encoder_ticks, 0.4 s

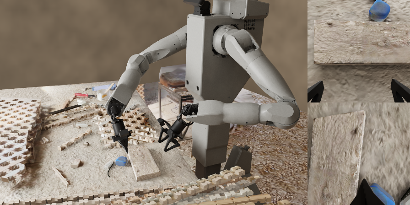R joints -67 -4 93 54 -38 -38 50, 608 224 94, -15 46 -87, 98 -3 -19, 0. L joints -18 52 -17 -126 69 38 -40, 432 261 110, 64 -8 -76, -13 -99 0, 89. Torso joints -201. Base. Head 0 58. Camera 1050 1644 885, -36 -87 -34, -93 38 0
1284,1998,3101,2668,1614,1613,2612,0,1845,2643,1857,610,2827,2481,1595,89,-201,0,0,2048,2048,2711

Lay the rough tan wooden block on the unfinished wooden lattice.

1284,2005,3101,2667,1614,1614,2613,0,1845,2643,1857,610,2827,2481,1595,89,-201,0,0,2048,2048,2712
